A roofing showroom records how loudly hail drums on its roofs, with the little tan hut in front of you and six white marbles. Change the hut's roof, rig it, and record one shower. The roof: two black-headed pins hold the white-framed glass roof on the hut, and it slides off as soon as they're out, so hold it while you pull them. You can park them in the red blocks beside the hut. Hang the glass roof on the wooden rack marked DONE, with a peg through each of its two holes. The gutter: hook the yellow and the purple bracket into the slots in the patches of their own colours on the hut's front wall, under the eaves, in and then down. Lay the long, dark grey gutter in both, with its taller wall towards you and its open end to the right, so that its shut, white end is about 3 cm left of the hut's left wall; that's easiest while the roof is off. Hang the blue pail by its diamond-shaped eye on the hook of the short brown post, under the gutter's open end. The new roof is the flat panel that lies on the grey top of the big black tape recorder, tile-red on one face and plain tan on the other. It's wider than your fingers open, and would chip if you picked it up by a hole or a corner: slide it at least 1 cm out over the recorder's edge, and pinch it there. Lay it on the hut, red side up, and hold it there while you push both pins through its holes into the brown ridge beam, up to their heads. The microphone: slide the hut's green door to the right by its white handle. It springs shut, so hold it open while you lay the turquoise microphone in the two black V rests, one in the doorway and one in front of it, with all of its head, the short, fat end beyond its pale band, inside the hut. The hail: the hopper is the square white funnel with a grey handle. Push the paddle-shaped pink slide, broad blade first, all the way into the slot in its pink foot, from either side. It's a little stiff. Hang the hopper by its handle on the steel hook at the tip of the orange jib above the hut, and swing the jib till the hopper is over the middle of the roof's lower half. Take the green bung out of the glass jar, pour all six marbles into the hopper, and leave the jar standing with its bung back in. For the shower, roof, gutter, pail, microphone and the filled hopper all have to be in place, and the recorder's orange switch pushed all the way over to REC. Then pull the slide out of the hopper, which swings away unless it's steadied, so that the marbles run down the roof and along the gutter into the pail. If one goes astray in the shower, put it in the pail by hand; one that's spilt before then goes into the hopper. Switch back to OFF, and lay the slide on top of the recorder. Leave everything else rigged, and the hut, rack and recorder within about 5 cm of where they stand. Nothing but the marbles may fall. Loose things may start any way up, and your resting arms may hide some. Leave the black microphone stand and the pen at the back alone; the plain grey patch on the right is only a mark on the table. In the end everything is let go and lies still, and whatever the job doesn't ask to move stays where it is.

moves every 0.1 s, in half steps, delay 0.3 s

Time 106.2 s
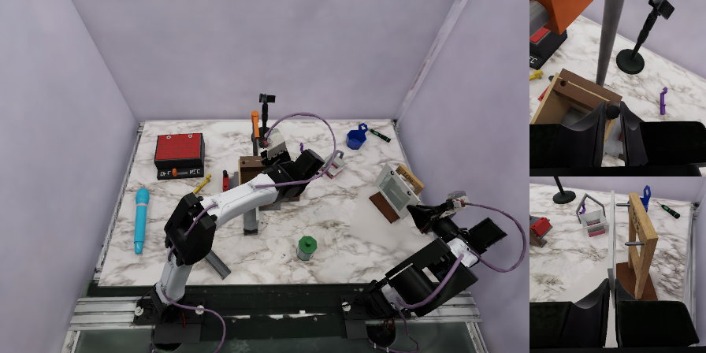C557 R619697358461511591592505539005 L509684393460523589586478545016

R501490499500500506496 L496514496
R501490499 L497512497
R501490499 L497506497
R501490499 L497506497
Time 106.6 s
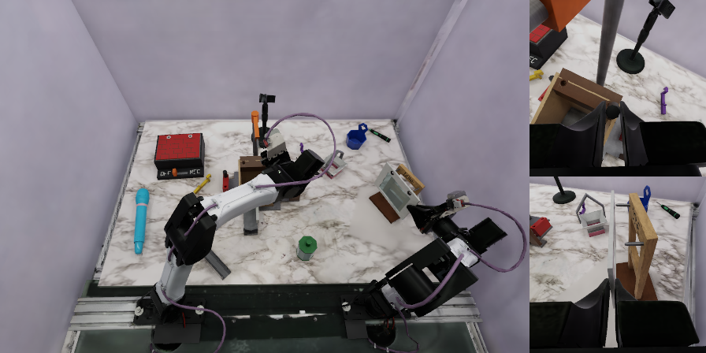C557 R619697358461511591592505539005 L509684392460523589587478545016

R501490499500500506496 L497506497
R501490499 L497506497
R501490499 L497508497
R501490499 L497506497
R501490499 L497506497
R501490499 L497506497
R501490499 L497506497
R501490499 L497506497
R501490499 L497508497
R501490499 L497506497
R501490499 L497506497
R500490500 L499504499
R500490500
R500486500 L497506500
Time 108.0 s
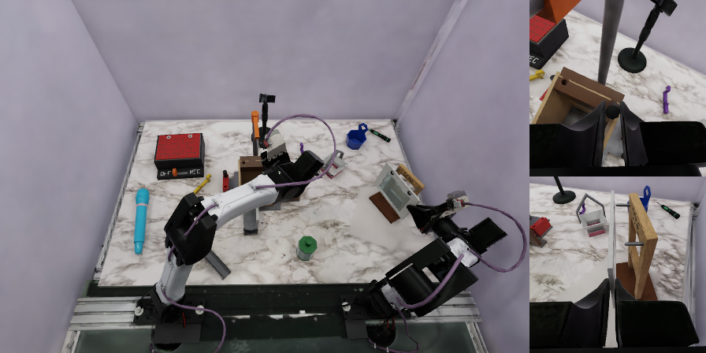C557 R619697358461511591592505539005 L508685392460524589587480545016

R501480499 L496510501
R501480499 L496510501
R501482499 L497506500
R499486499
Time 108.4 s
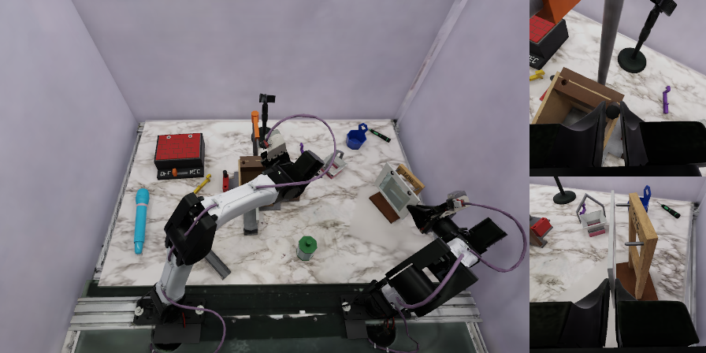C557 R619697358461511591592505539005 L508685392460524589587480545016

R497488497
R499488499
R499488499
R499488499
